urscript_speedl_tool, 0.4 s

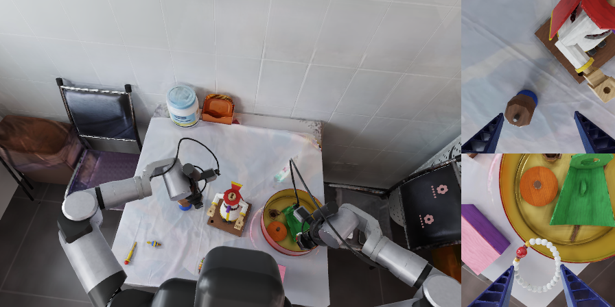R 296 1068 241, -16 98 12, 83 7 55, 50. L -107 1070 419, 19 96 22, 47 10 -88, 77. Camera 1264, 2 87 49, 100 -2 0

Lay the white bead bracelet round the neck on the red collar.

speedl(in_tool([0.102, -0.047, -0.005, -0.03, -0.01, 0.05]), a=5) # right
rq_move(147) # right
speedl(in_tool([-0.048, -0.038, 0.033, -0.11, -0.20, 0.28]), a=5) # left
rq_move(64) # left
